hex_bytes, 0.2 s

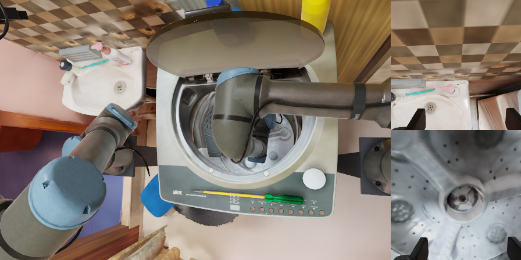R -191 1356 112, 11 96 -25, 99 -12 -1, 88. L -705 446 393, 2 89 46, 100 0 -6, 88. Camera 856, -35 93 12, 93 36 0

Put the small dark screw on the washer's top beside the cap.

86884291F84082B823000800800800800800800000
